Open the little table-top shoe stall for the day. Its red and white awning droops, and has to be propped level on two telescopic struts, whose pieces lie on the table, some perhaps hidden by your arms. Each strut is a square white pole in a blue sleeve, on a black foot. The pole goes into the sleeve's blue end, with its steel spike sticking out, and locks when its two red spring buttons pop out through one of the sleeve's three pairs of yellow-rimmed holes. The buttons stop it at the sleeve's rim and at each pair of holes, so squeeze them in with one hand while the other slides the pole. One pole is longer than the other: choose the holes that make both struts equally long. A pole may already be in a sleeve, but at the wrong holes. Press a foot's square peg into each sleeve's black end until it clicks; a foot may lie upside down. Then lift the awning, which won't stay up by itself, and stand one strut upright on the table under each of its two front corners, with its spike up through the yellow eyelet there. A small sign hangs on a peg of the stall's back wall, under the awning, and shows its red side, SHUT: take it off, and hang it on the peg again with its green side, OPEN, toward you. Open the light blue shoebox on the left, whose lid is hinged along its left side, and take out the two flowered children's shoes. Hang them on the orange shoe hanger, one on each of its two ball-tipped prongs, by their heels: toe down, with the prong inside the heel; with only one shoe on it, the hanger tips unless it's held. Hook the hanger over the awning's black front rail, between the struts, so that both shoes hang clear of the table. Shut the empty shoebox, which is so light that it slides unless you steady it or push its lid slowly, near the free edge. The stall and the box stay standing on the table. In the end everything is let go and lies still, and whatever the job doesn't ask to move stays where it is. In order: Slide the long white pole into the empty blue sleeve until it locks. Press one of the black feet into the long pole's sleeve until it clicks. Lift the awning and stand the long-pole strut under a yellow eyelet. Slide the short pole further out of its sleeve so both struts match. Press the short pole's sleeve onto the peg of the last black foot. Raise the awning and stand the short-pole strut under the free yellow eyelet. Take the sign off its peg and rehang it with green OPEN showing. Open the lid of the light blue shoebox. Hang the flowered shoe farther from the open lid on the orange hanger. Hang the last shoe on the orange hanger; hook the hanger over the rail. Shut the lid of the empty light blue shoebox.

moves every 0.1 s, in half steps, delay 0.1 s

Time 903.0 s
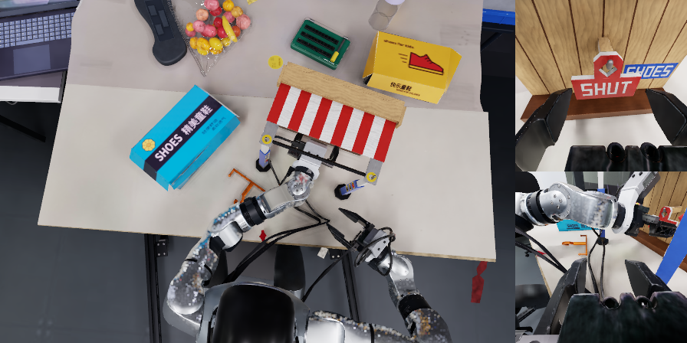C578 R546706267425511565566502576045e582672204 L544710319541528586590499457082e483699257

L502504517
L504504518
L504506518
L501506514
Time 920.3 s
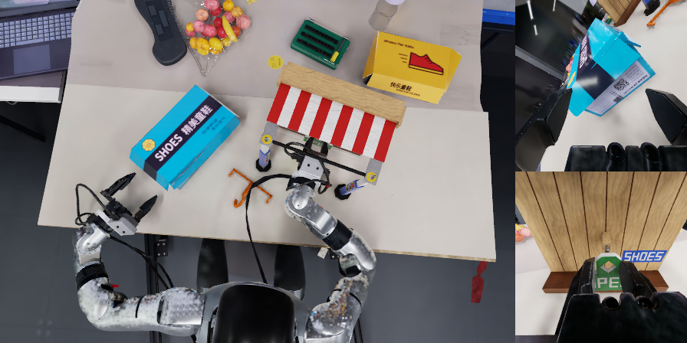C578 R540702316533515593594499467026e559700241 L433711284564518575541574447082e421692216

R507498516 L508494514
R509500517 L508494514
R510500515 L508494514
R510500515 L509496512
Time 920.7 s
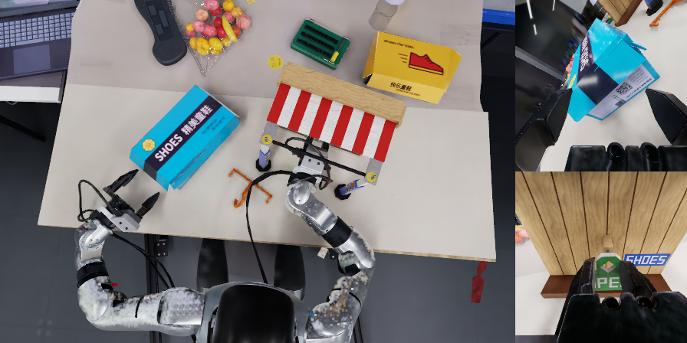C578 R541702318533515593594499467026e558700243 L434711286564518575541574447082e421692217

R509498517 L511496513
R509498517 L509496512
R510498515 L509496512
R510498515 L511498513
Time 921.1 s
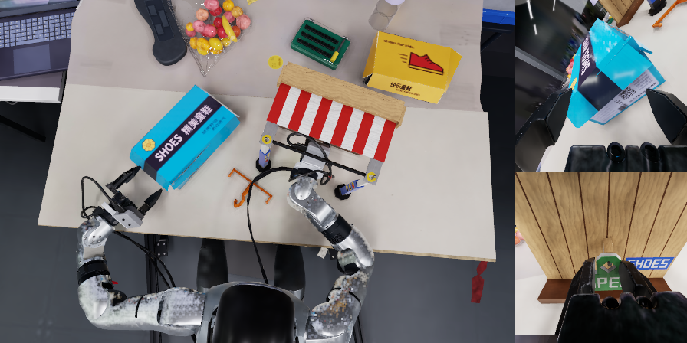C578 R542702321533515593594499467026e558699243 L436710288564518575541574447082e421692217

R510498515 L511498513
R508498511 L511500513
R506498506 L511500513
R503498502 L510500510
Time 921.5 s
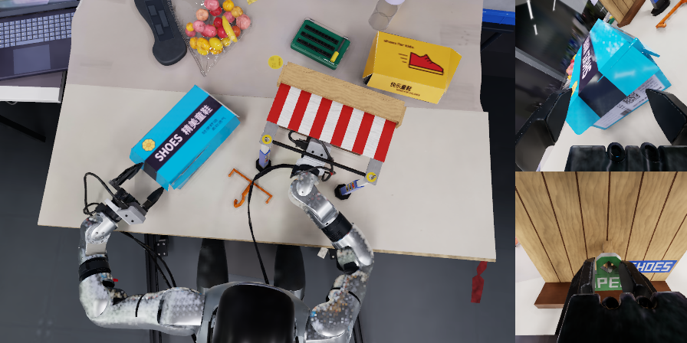C578 R543702322533515593594499466026e557699244 L438710291564518575541574447082e421692218

R503504502 L508500507
R503510502 L504498505
R503512502
R503514499
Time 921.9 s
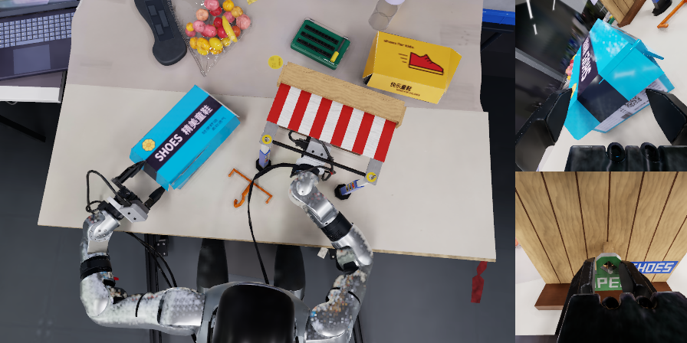C578 R542702323533514593594500466026e557699244 L439711291564518575541574447082e421692219

R503510499
R504508497
R503506499
R503506499
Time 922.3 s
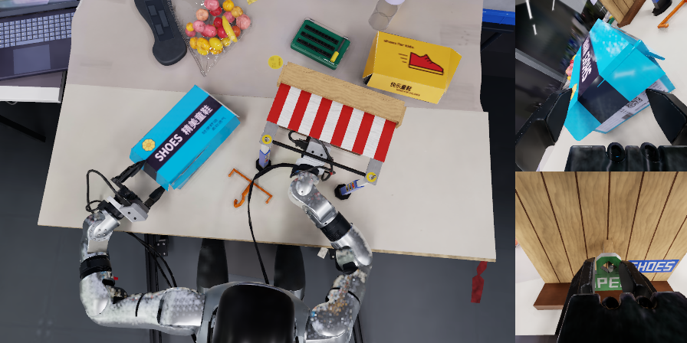C578 R543703323533514593594499466026e557699244 L439710291564519575540574447082e421691219

R503504499
R503504499
hold
hold
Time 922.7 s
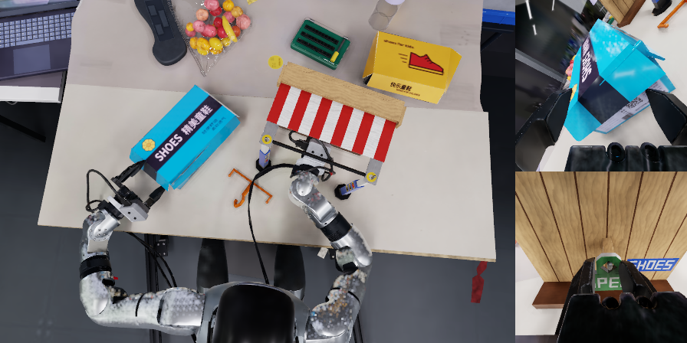C578 R543703322534515593594499466026e557700244 L439710292564519575540574447082e421691219

hold
hold
R500500500500500500520
R500500500500500500520
R500500500500500500514
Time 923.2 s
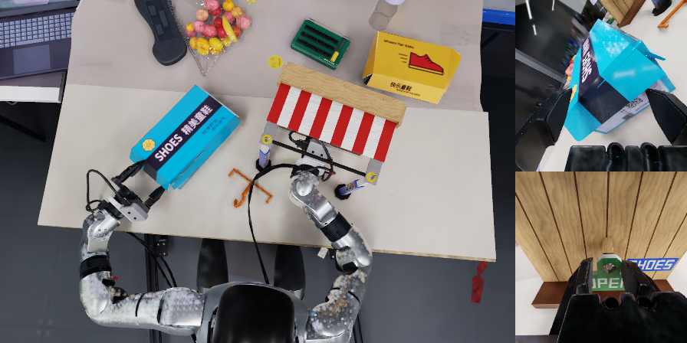C578 R543703322534515593594499466043e557700244 L439710292564519575540574447082e421691219

hold
hold
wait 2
R491496472 L498484499496500491500
R480492445 L499470497494498483500
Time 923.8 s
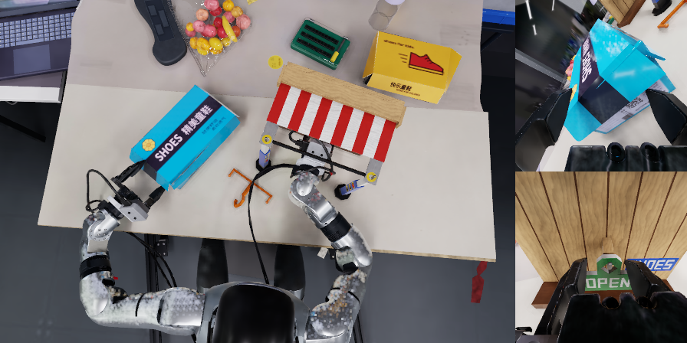C578 R543703322534515593594499466044e557700243 L439710292564518574541574446082e421690218

R467494436498492492490 L499458497490496476500
R459500442493484487490 L500454500490496474500
R456510452489474478493 L497446505491496472488
R452518459486470472500 L496448507490496469488
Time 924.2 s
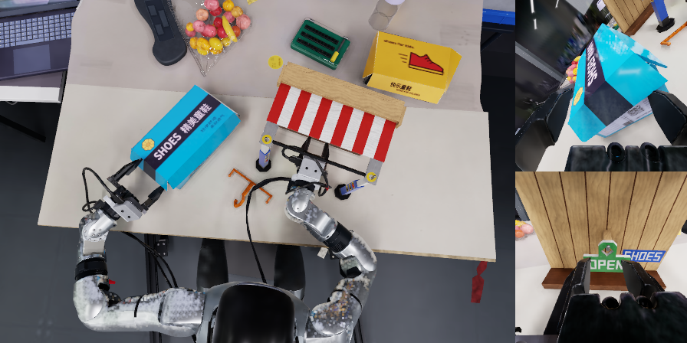C578 R539702313530514594595494470036e560701240 L439704291565516574550565443081e419687217

R453522462485466469500 L495450509486494467492
R450526463484466468500 L494450510485494466500
R453524462485466469500 L490450513486494464487
R450524463484464471500 L488448516487494465487
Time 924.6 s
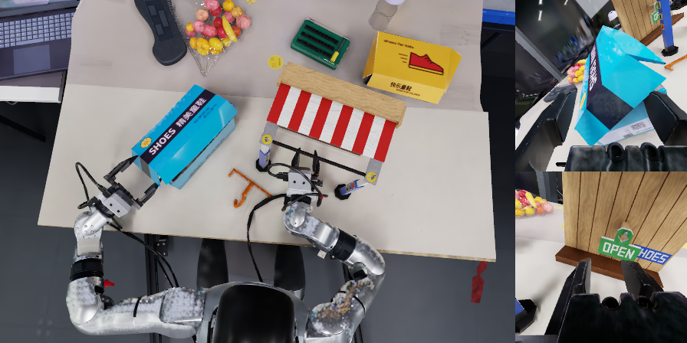C578 R530706306513518598596472492035e564699238 L438695293566510575563547439066e418681217

R455520466485466469500 L484450521486490464492
R457520467484466468500 L480450523485488466500
R463520468484466468500 L475452527485488466500
R468520468484466468500 L472454533485488469500
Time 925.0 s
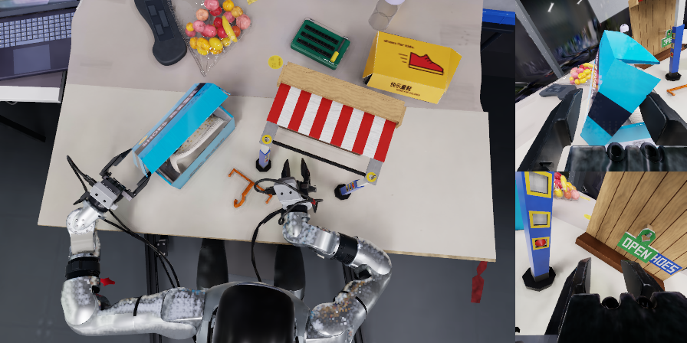C578 R524708300497524597588455514035e566695239 L436687297563504578574527439059e418677218

R470520472484468468500 L466464536484486468500
R472520473482468467500 L461472540483486470500
R477518476482468467500 L458484543483484470500
R481518476482468467500 L453500542480484470500
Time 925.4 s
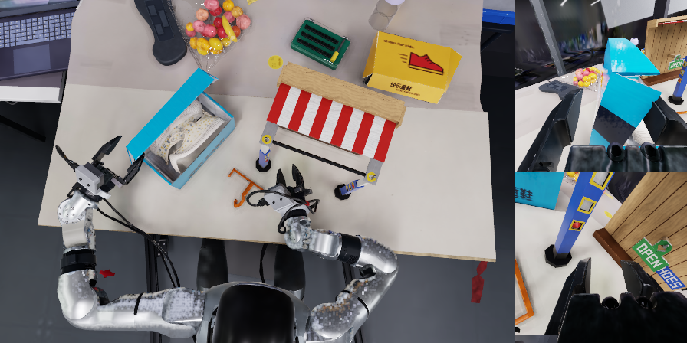C578 R519710297486533593576443531035e567690241 L432681303559501581581510442059e418675222

R485516478482468467500 L452516540477484471500
R487516479482470467500 L452526537477484471500
R490516481482470467500 L454540534475482472512
R489516482480470466500 L457548531475482472512
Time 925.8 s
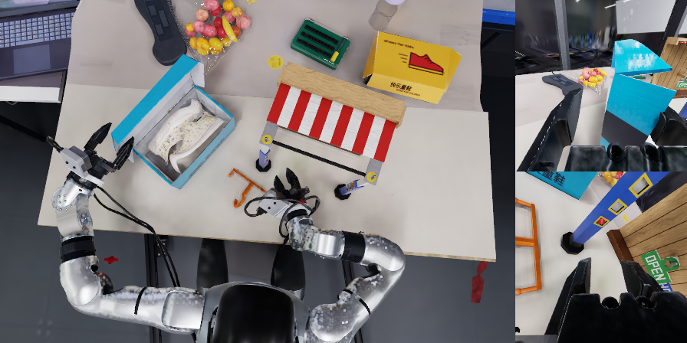C578 R516711293474546585554433552035e568682244 L425682311551499586585488449063e419677229

R493514484483472465500 L465554526475482472507
R494512485483472465500 L469556522475482472500
R494512485485472466500 L476554519476484473510
R496512486485472466500 L481548517479484472510
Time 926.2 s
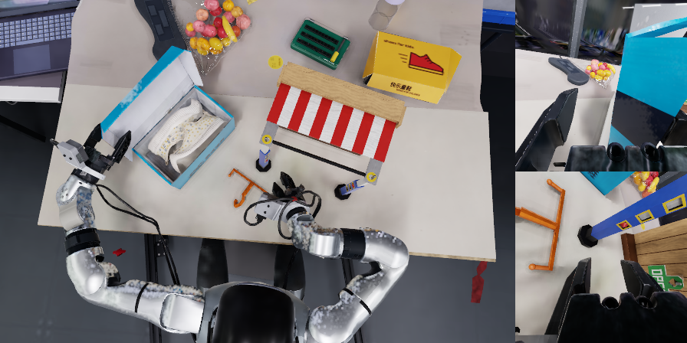C578 R514712291470558576532431565035e566676246 L421689315543503590586469460071e420680232

R496512486485472466500 L488544514480484470506
R496512486485472466500 L491540511481484469500e506530501
R495510488485472466500 L495534509483484470500e506532501
R495510488485472466500 L497528510484486471500
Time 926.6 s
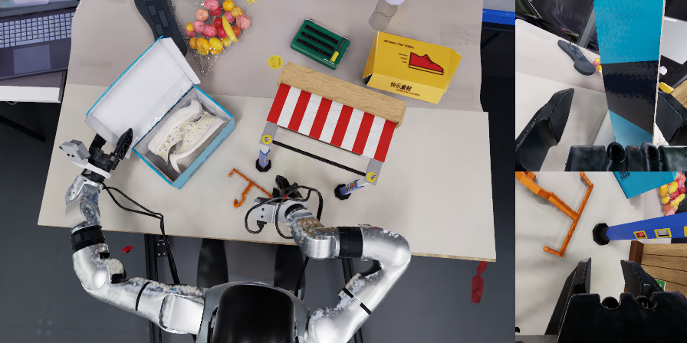C578 R512713287470572563502435576035e563667249 L419698318534508594581447475079e422684233

R492510489485472466500 L496522507483486472505
R494510490486472467500 L499524506483486470500
R494510490486472467500 L501522503484486468500
R496510491485472469500 L503524502484488468500
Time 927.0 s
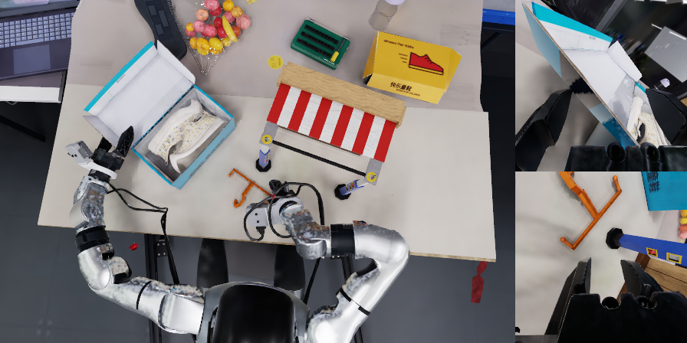C578 R510714285474581552478442579035e559660250 L418702319528513595575435487082e422688233

R491512495484472468500 L507526499484488468500e511536497
R491512500485474466500 L507524499484488468500e514540499
R485514506486474467500 L506522497483488470500
R485514510486474467500 L503516495482486474500
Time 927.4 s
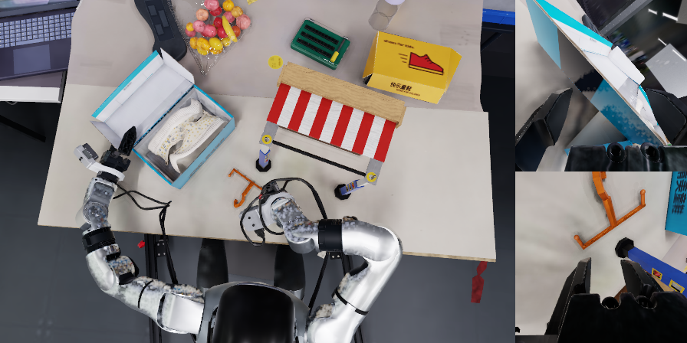C578 R507716282483591538450459576035e552655252 L419709318522520595560420503082e424693232

R482516515486474467500 L505512487487490474500
R479516520486476467500 L503512479489492478500
R480514523489480471500 L494502469496496486500e507528479
R482510524493484475500 L493496468501498494500e509528480
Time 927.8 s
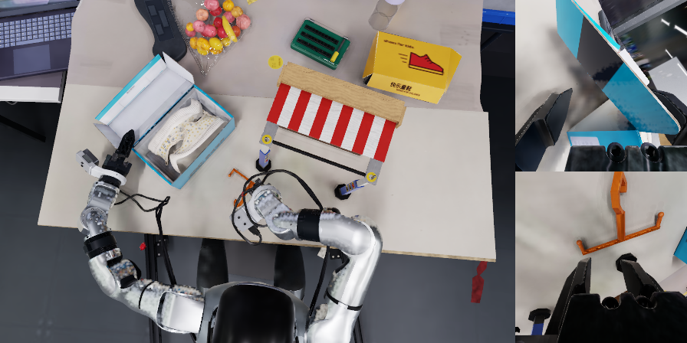C578 R502720283496596526431478569035e542654255 L419712315520525595548413513082e425696230

R487506523496488482500 L488492468
R488504521497492485500 L485492473
R491502520498494487500 L494494483
R491502520498494487500 L498496487e510514499
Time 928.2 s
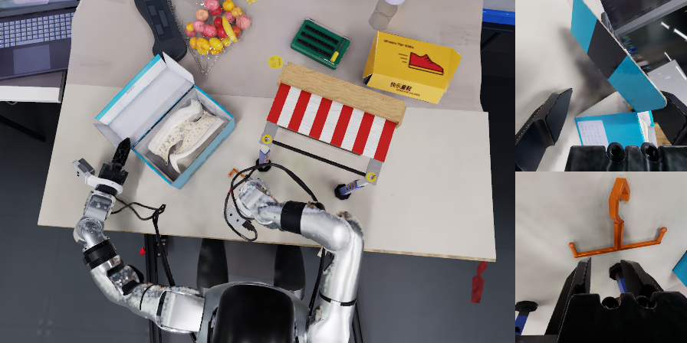C578 R500722284503597523424487563035e536655256 L416711310518525595548413514082e425699226

R492500518497494489500 L500494488e512518502
R492502518497494489500 L498498487
R492504518497494489500 L495496488
R494504515499496490500 L498498492
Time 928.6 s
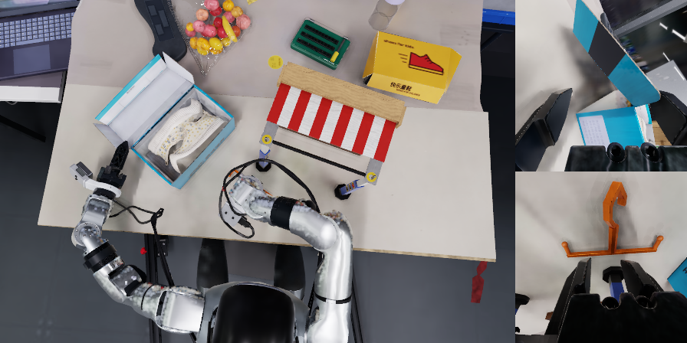C578 R497723286508598520419495559035e531657256 L416711308519524595548413513082e426701226

R499500513 L498502495
R503498511 Le506508506
R504498509 Le506508506
R504498509
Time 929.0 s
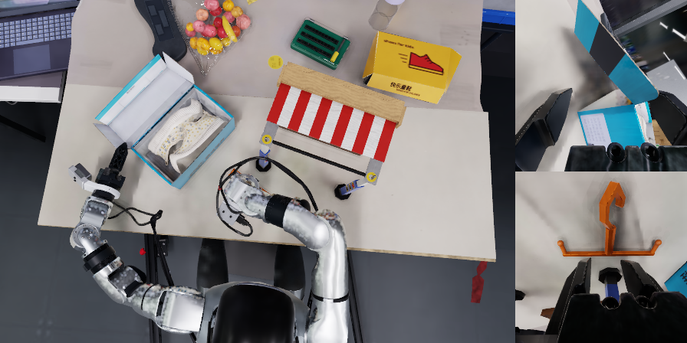C578 R496724287511597520417498556035e528658257 L415711308519524595548413513082e426701226

R502498508
R503498506
hold
hold
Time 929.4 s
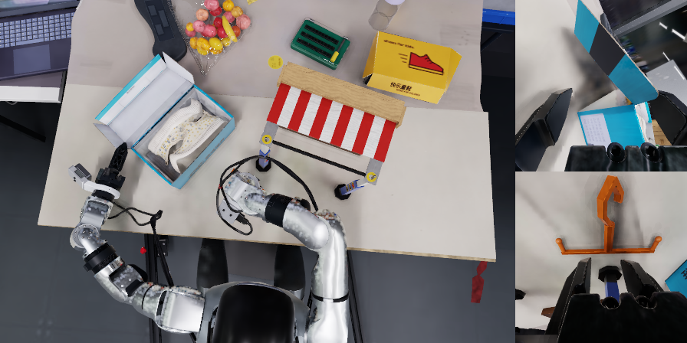C578 R497723287512597520418498557035e528658257 L415711308519524595548413513082e427701226

hold
hold
R492510493492500507500 L510472490497512510466
R485520487484502512500 L518444480496522519466
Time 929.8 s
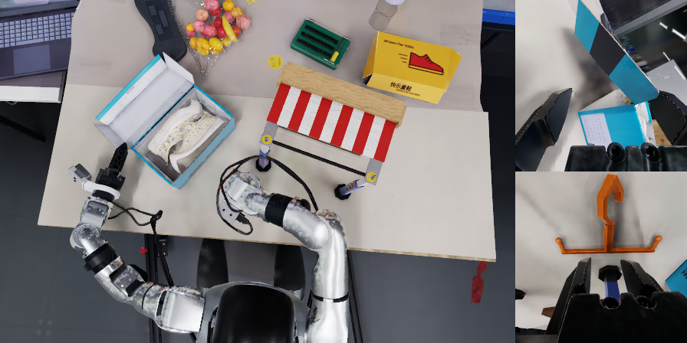C578 R497724288511597519418498558035e529659257 L416710307520524595549414512072e426700226

R484516488485500510500 L515450481495520518478
R484516491492500507500 L520442481499522518495
R489520491 L519434479497526521500e483458514
R491518492 L515442481498522520500e488464514
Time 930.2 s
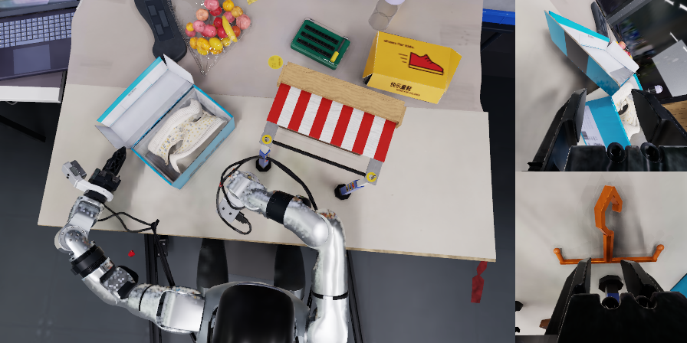C578 R495728286507599513419499559035e529661257 L419700304530531590562422506050e423694226

R493514496 L521454487496520519500
R495514497 L526462490492522523500
R497510498 L544462504491528532500
R498504499 L558480512489530533500
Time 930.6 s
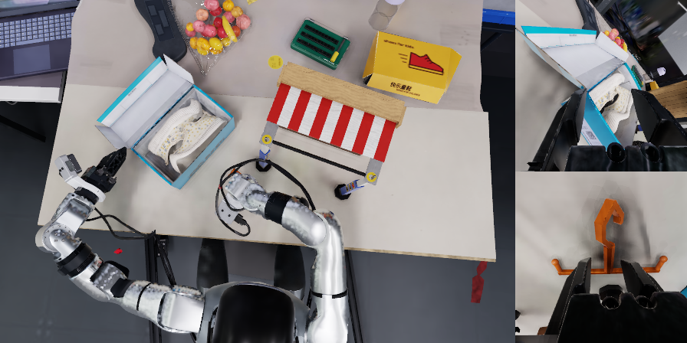C578 R495730285507599512419498559035e528663258 L422692303536537586571430500050e421688229

L561502518485528531500
L560506520485526535500
L555512517485526535500
L549518514485528535500
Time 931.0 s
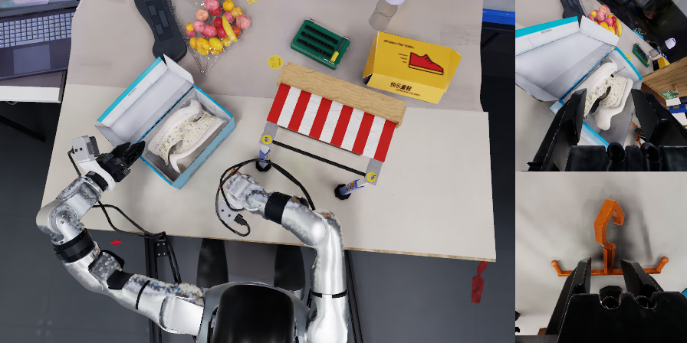C578 R495730285507599512419498559035e528663258 L435689307543550575584447488050e422679236

L541526509486528533500
L534532505486528533500
L528538500487530532500e512468520
L523536499489530533500e511470518
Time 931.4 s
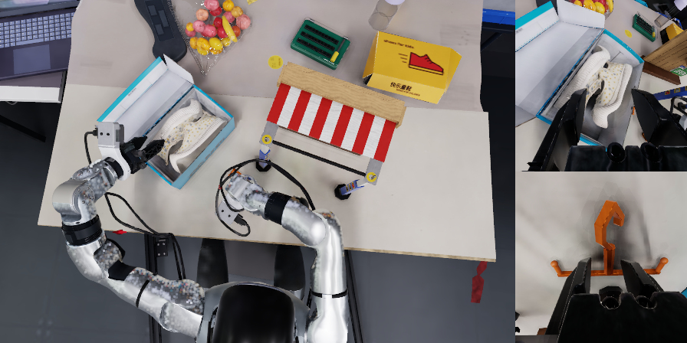C578 R495730285507599513419498558035e528663258 L444691308547562563588461472050e424673241

L519538499491530532500
L522538498492532530500
L519536499492532530500
L521532500493534528500
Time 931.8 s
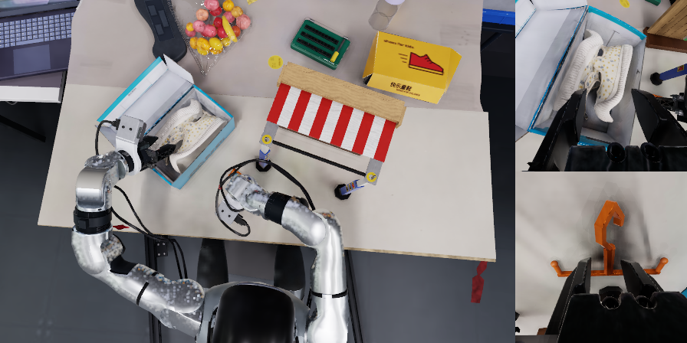C578 R495730285507599513419498558035e528663258 L450696308547572551586475455050e426669245

L511522501495520520500
L506520501496518519500
L511516501497518517500
L514514503499520518500
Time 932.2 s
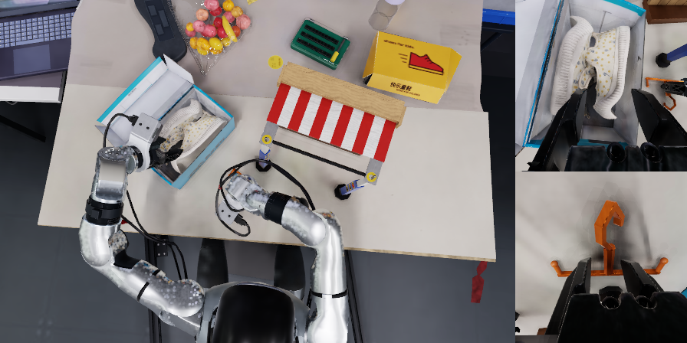C578 R495730285507599513419498558035e528663258 L452699307545578542582482445050e428669248

L507508504500514512500
L506504506501512510500
L508504507501512510500
L510506506500514512500
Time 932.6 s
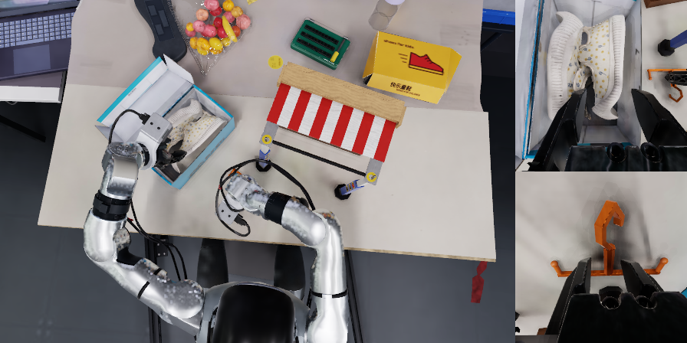C578 R495730285507599513419498558035e528663258 L454702307543583536577488437050e429668250

L510506506500516512500
L508504507501512510500
L503500506503506506500
L499496506
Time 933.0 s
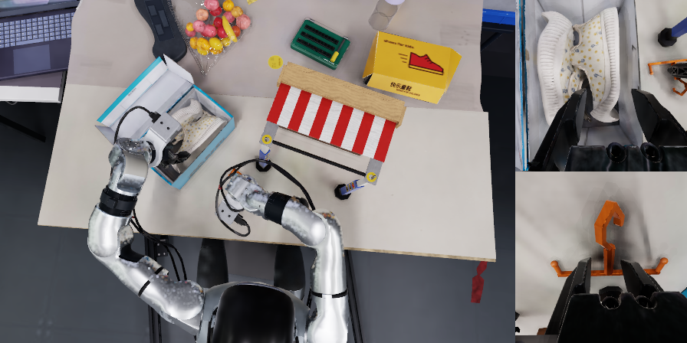C578 R495730285507599513419498558035e528663258 L456704307541585532572491431050e430668251

L501492507
L498492508
L498492508
L499494506
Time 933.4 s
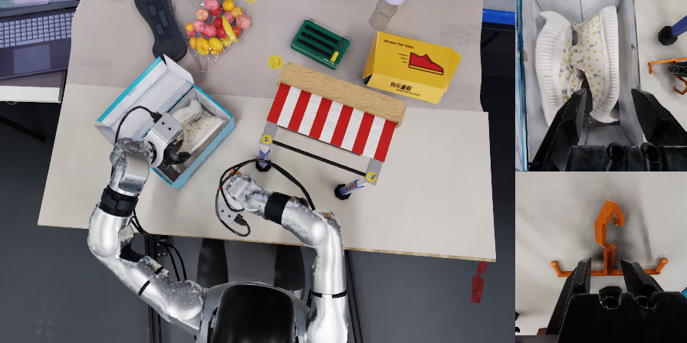C578 R495730285507599513419498558035e528663258 L456704307541585532571492431050e431668252

L500496504
L501496503
hold
hold
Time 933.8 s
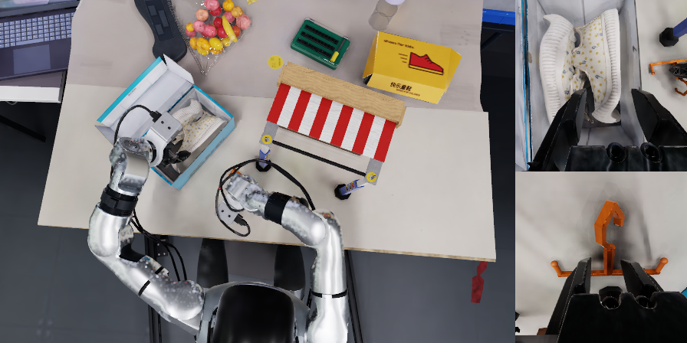C578 R495730285507599513419498558035e528663258 L456703307541585533572493431050e431668252

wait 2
L500506500
L500512500
L502516501
L503518499
L505518498
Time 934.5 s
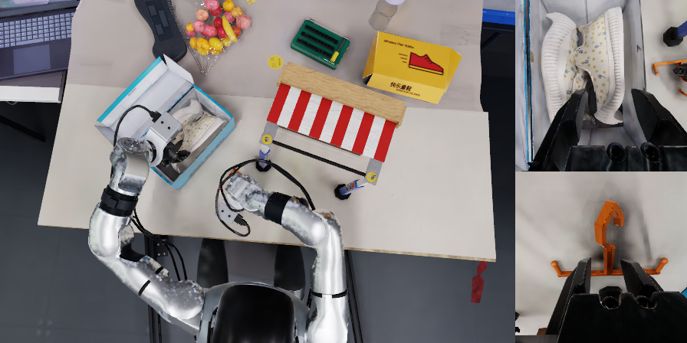C578 R495730285507599513419498558035e528663258 L456705308540585534572494431050e430669252

L504516497
L505516498
L505518498
L505518498
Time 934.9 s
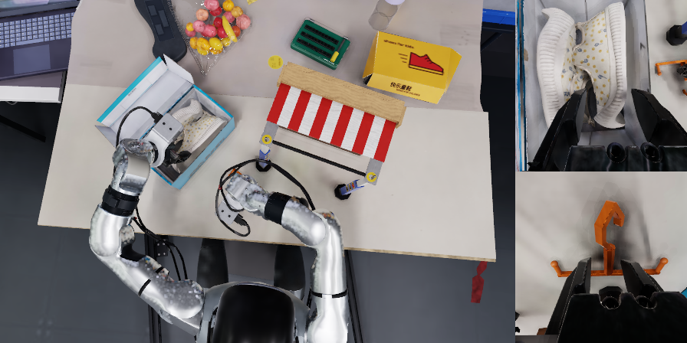C578 R495730285507599513419498558035e528663258 L456707308540585534572494431050e430670252

L505516498
L505516498
L504516497
L504516497
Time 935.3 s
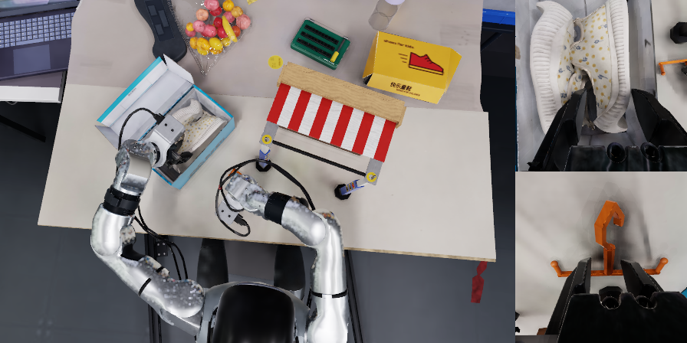C578 R495730285507599513419498558035e528663258 L456710308540585534572494431050e430672252

L505518498
L505518498
L504518497
L503518499
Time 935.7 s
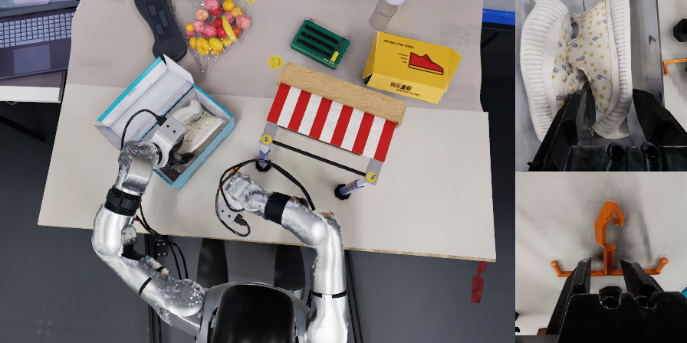C578 R495730285507599513419498558035e528663258 L457712308540585534572493431050e430673252

L503516499
L503518499
L501518498
L501518498
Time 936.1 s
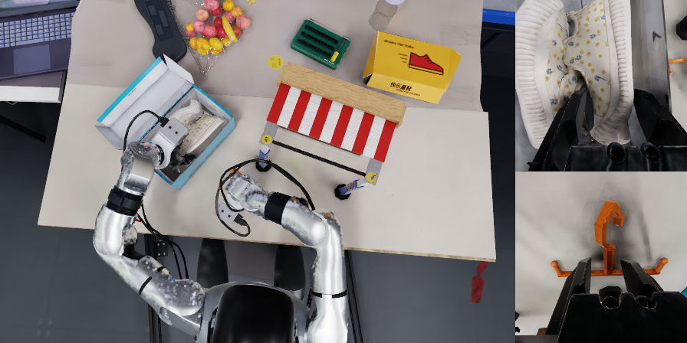C578 R495730285507599513419498558035e528663258 L457715308541585533572493430050e430674252

L499512497
L498508499
L498504499
L497504498
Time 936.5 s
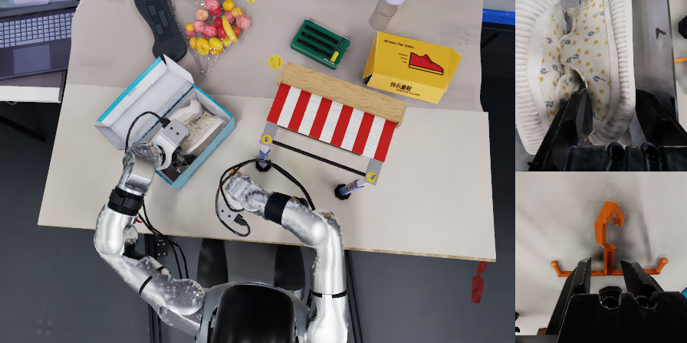C578 R495730285507599513419498558035e528663258 L458716308541585534571493430050e430675252

L497504496
L499504497
L497504498
L497502498
L497502498
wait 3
R500500500500500500466 L498500499499500502480
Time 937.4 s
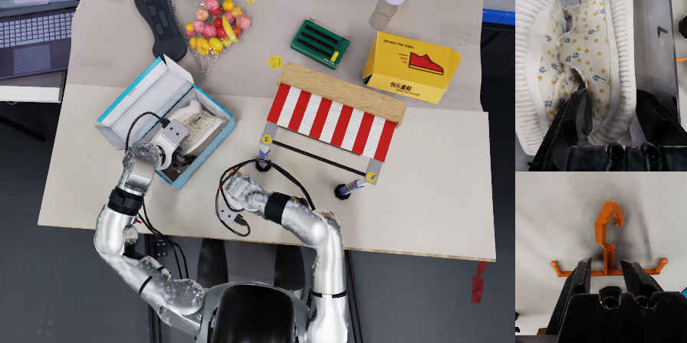C578 R495730285507599513419498558035e528663258 L457716308541585533572493431050e430675252

R500500500500500500466 L498500499499500502480
R500500500500500500479 L497500501499500502486
R500500500500500500491 L500500500500500500487
R500500500500500500491 L500500500500500500487
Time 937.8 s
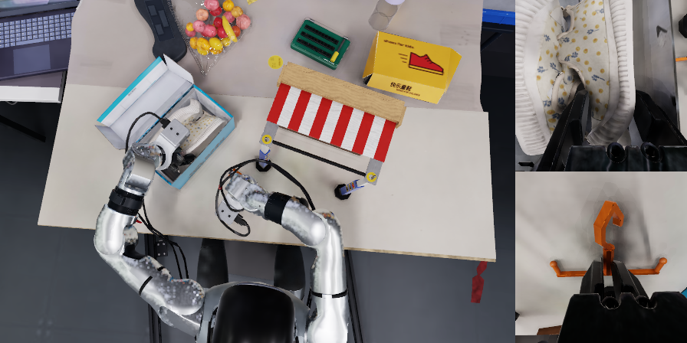C578 R495730285507599513419498558010e528663258 L458716308541585533571493430043e430675252

R500500500500500500491 L500500500500500500488
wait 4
R499482497 L502484501506498494490
R498462495 L504468505510498490490
R500448488495504509491 L508450507518498480490
